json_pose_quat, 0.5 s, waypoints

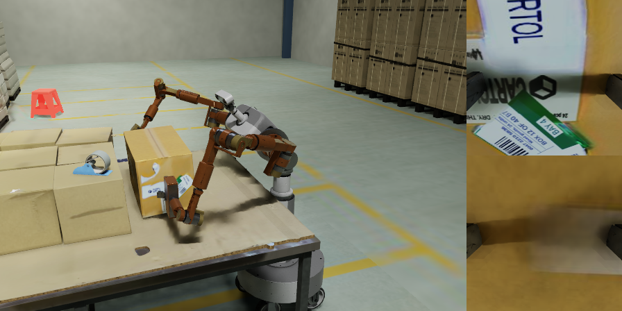R 730 -207 148, 8 100 -2, -1 -2 -100, 84. L 757 291 149, -6 -100 -2, 0 -2 100, 84. Base. Camera 1117 1929 901, -36 -87 -34, -92 38 0
{"right": {"position": [0.730, -0.207, 0.148], "rotation": [0.701, -0.712, 0.030, -0.027], "gripper": 0.084}, "left": {"position": [0.757, 0.291, 0.149], "rotation": [0.701, 0.712, -0.019, -0.021], "gripper": 0.084}, "base": [0.000, 0.000, 0.000]}

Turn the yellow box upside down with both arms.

{"right": {"position": [0.740, -0.206, 0.139], "rotation": [0.708, -0.706, 0.025, -0.020]}, "left": {"position": [0.776, 0.292, 0.135], "rotation": [0.705, 0.708, -0.023, -0.016], "gripper": 0.083}}
